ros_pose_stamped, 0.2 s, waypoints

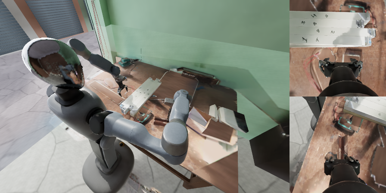R 378 -450 112, -4 13 -99, 94 33 0, 31. L 471 120 47, 0 -21 -98, -100 1 -1, 103. Camera -119 -527 874, 59 37 -72, 53 -85 0
right_pose: {position: {x: 0.3778, y: -0.4499, z: 0.1119}, orientation: {x: -0.578, y: -0.813, z: -0.040, w: 0.053}}
right_gripper: {position: 0.0306}
left_pose: {position: {x: 0.4705, y: 0.1195, z: 0.0468}, orientation: {x: 0.700, y: -0.707, z: 0.075, w: 0.072}}
left_gripper: {position: 0.1032}

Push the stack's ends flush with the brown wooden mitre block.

right_pose: {position: {x: 0.3776, y: -0.4498, z: 0.1117}, orientation: {x: -0.578, y: -0.813, z: -0.040, w: 0.053}}
right_gripper: {position: 0.0303}
left_pose: {position: {x: 0.4706, y: 0.1193, z: 0.0470}, orientation: {x: 0.700, y: -0.706, z: 0.075, w: 0.072}}
